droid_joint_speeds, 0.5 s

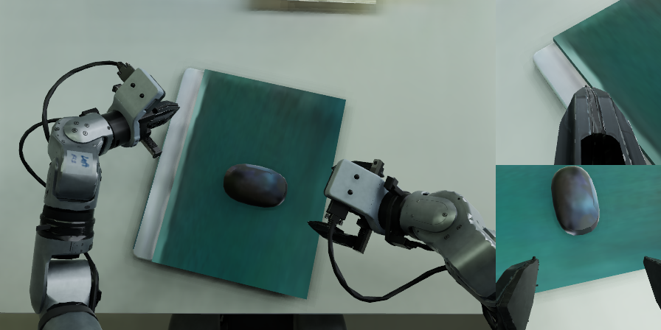R joints -25 -62 7 -43 49 68 33, 225 -99 119, 26 59 -76, 91 -41 -1, 80. L joints -39 39 -7 9 -5 44 -54, 372 133 71, 50 -60 -62, -75 -66 3, 0. Camera 144 10 702, 21 0 -98, 1 -100 0

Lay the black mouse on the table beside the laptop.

[-0.38, 0.13, 0.44, 0.16, -0.17, -0.02, 0.08, 0.00, -0.04, -0.08, 0.12, 0.22, 0.00, -0.07, 0.13, 1.00]
